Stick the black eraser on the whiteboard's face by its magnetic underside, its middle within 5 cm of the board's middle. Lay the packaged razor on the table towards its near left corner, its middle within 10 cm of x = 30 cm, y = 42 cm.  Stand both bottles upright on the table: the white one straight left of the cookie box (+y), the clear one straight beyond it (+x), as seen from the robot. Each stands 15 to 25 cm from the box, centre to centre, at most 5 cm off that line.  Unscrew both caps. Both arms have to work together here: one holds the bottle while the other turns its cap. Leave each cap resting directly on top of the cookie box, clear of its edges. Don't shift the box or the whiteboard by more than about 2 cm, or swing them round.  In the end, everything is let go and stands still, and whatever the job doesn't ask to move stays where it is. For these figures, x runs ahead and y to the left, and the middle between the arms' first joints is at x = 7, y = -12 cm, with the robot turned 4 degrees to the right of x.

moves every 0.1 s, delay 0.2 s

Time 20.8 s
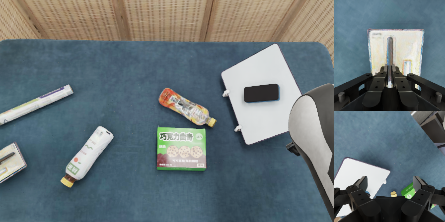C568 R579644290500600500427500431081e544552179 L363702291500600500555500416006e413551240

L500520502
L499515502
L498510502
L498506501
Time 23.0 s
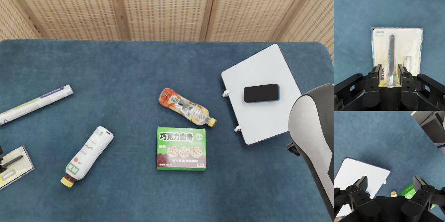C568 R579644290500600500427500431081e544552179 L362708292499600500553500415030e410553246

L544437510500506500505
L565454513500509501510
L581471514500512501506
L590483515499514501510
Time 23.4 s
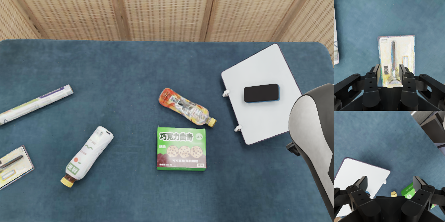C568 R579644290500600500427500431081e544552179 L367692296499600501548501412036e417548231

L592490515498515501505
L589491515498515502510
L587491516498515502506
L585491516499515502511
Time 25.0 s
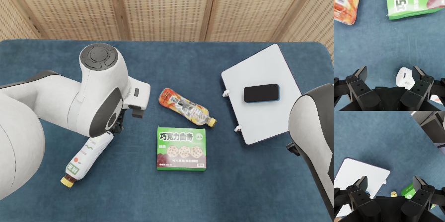C568 R579644290500600500427500431081e544552179 L473682323498600504476504403082e437549235

L574514532498516505500
L567515531498515505500
L561516529499513505500
L551515527499511505500
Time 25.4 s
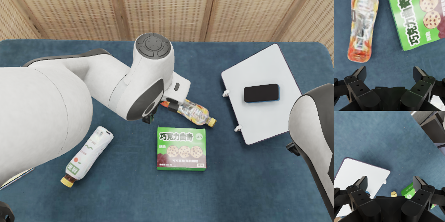C568 R579644290500600500427500431081e544552179 L495684329498600504460503408084e442553247

L543513525500509506500
L533510521500507506500
L526507518500505506500
L513503514501503505500
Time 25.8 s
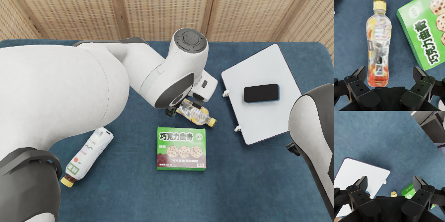C568 R579644290500600500427500431081e544552179 L512688334498600504448502415084e448559259

L504500510501501505500
L497499507501500505500
L494497505501499505500
L493497504501499505500
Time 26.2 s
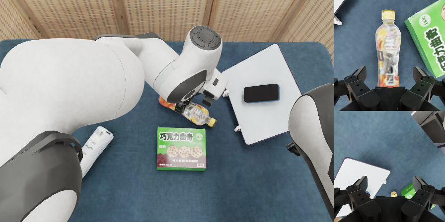C568 R579644290500600500427500431081e544552179 L519690337498600503444501417084e451563264

L493497504501499505500
L493497504501499505500
L493497504501499505500
L493497503501499505500
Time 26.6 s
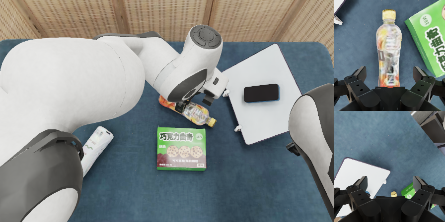C568 R579644290500600500427500431081e544552179 L519690337497600503444501417084e451563264

L493498503502499505500
L493498503502499505500
L493498503502499505500
L493498503501499505500
L493498503501499505500
L493498503501499505500
L494498503502499504500
L494497503502499504500
L495497503502499504500
L495497503501499504500
L495498502501498504500
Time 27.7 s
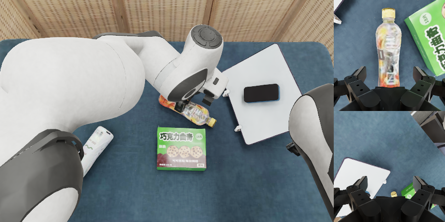C568 R579644290500600500427500431081e544552179 L518690337496600503444501417084e451563264

L495498502501498503500
L496498502501498503500
L496498502501499503500
L496498502501499503500
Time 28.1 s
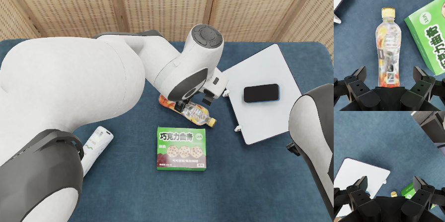C568 R579644290500600500427500431081e544552179 L518690337496600503444500417084e451564264

L496498502501499503500
L495512503501499503500
L494526503501499503500
L494536504501499503500
L496542505
L498541507
L500538507
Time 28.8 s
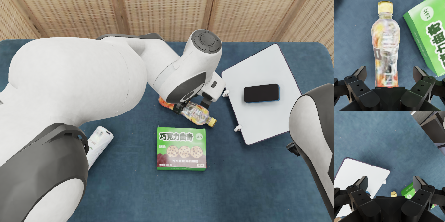C568 R579644290500600500427500431081e544552179 L516696337493600502444498417084e452566267

L500530508503499500500
L501524508503499500500
L501518507503499500500
L501514507503499500500
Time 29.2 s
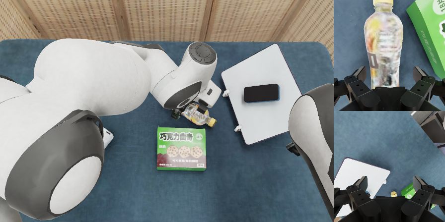C568 R579644290500600500427500431081e544552179 L515707337493600502444497417084e454571272

L501509506503499500500
L501504506503499500500
L500501506503499500500
L500500506503499500500
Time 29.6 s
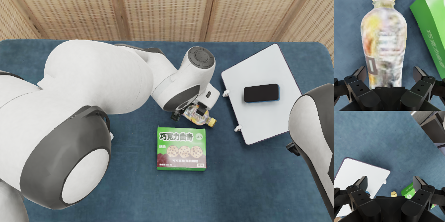C568 R579644290500600500427500431081e544552179 L516711337493600502444497417084e455573274

L500500506503499500500
L500500505503499500500
L500500505503499500460
L500500505503499500460
L500500504503499500460
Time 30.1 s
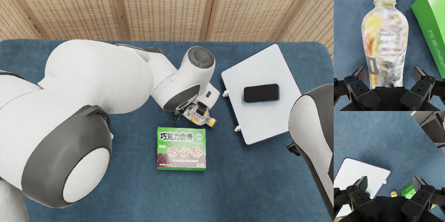C568 R579644290500600500427500431081e544552179 L516711338493600502444497417082e456573274

L500500504503499500460
L498502501502499501460
L497502500502499501460
L497502500502499501460
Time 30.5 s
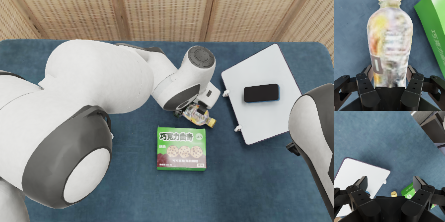C568 R579644290500600500427500431081e544552179 L516711339494600503444499417059e456573274

L497502500501499501460
L497502500
L497502500
L497502500
L497502500
L497489500
L497475500
L497458500
L497441500501499500490
L498425500498499494490
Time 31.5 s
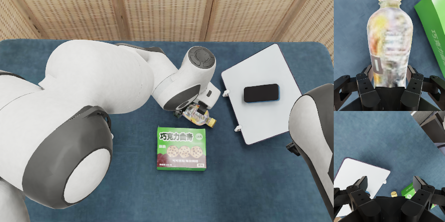C568 R579644290500600500427500431081e544552179 L516710339494600503444499417058e455573273

L498417499495499488490
L495422499492499483490
L490432498490499480490
L489450496489499478490
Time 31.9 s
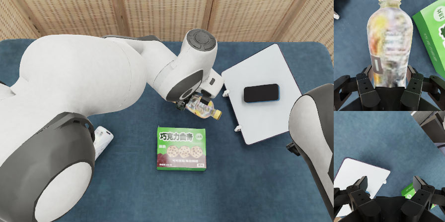C568 R579644290500600500427500431081e544552179 L519695341500600501446501416058e451567269

L491463494489499477490
L494474493489500477490
L497479493490500476490
L500481494490500476490
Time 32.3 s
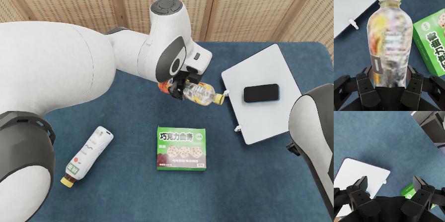C568 R579644290500600500427500431081e544552179 L517682343522597489450502414058e443563266

L502483496490499475490
L503486498489499475490
L504487499489499474490
L505488502489499473490
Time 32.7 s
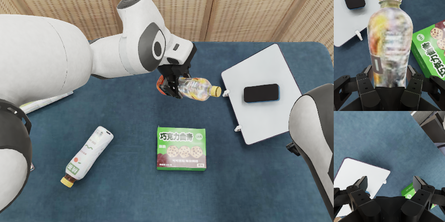C568 R579644290500600500427500431081e544552179 L515679342543588479452503412058e436563268

L507487505489499472490
L509486507490499472490
L510486508490499471490
L510485508490498471490
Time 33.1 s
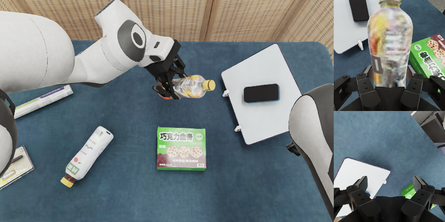C568 R579644290500600500427500431081e544552179 L514680342561573470455501411058e429567274

L510485508489498470490
L509485509489498470490
L508484509489497470490
L508484510490497471490
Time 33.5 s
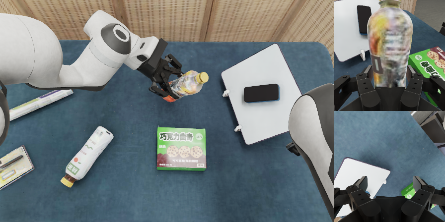C568 R579644290500600500427500431081e544552179 L515680343577553464458500409058e422575281

L508483510491497471490
L508482510492497474490
L508481510493497476490
L507480509495498479490
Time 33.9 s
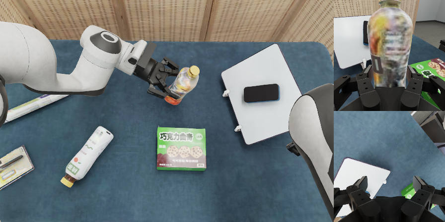C568 R579644290500600500427500431081e544552179 L515682344587531462460498408058e415585287

L507478508496498481490
L506477507498499485490
L505477507499499489490
L505477506500499491490
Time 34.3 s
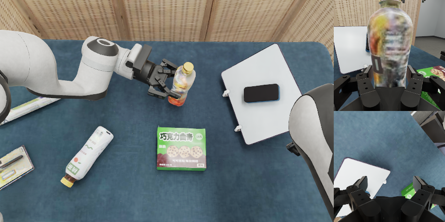C568 R579644290500600500427500431081e544552179 L515683345591517461461497408058e411593291

L504476504501499492490
L504477503500499493490
L504477502500499493490
L504478502500499493490
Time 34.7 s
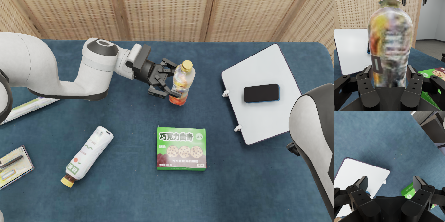C568 R579644290500600500427500431081e544552179 L516682346591514462462497408058e411595292

L503478502500499493490
R490500508500492500500 L503485502500499493490
R480500517500484500500 L503492502500499493490
R463500530500472501500 L503499502500499493490
R451502541500463501500 L503505502501499493490
R442503550500456501500 L503507503501500494490
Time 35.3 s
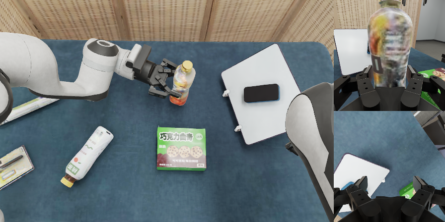C568 R577644292501600500434501425081e544551180 L516683346591513462462497408058e411596293

R438505557500452501500 L503507504501500495490
R437506561500450501500 L504503504502500496490
R437507563500449501500 L505500504502501496490
R437507564500449501500 L504497503503501496490
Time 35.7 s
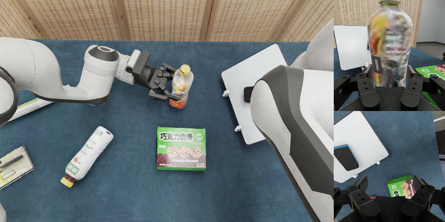C568 R561643303501600500473500404081e549549188 L515689345592511463463497407058e410600294

R437507564500449501500 L504496503503501497490
R437507564500449501500 L503496502503501497490
R437507565500449501500 L503497502502501497490
R439507563501451501500 L503497502502501497490
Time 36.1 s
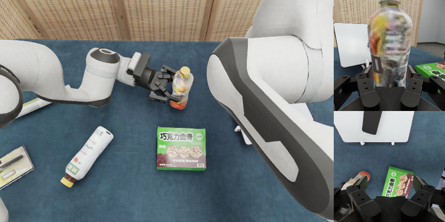C568 R543643319500600499526499403081e551547204 L516692346592510463463497407058e411603295

R441507561501453500500 L503498502502501497490
R447512556500457499500 L503497501503501497490
R453516551500461499500 L503497501503501498490
R467527539500472498500 L503497501503501498490
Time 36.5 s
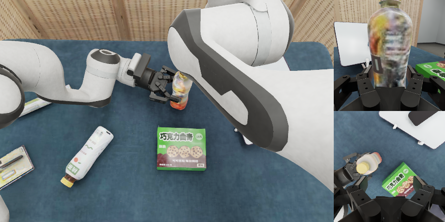C568 R525643335499600500569501428081e549548221 L516693346592509463463497407058e411604296

R479536529500480498500 L503497501503501498490
R490540520501489497500 L503497501502501498490
R496540516502494497500 L503497501502501498490
R498535512503497498500 L503497501502501498490
